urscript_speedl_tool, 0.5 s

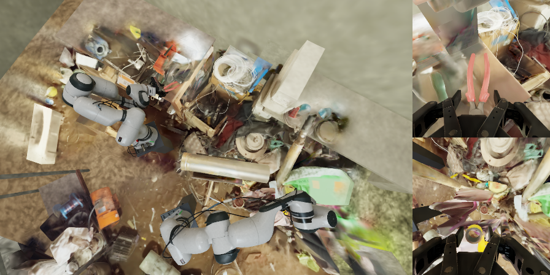R 481 1125 -275, -22 97 -6, 97 22 8, 55. L -358 1373 622, 55 75 36, 47 8 -88, 71. Camera 1394, 0 99 14, 100 0 0

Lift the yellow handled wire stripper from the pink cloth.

speedl(in_tool([0.000, 0.000, 0.005, 0.00, 0.00, 0.00]), a=5) # right
rq_move(97) # right
speedl(in_tool([-0.001, 0.001, -0.001, 0.00, 0.00, 0.00]), a=5) # left
rq_move(50) # left
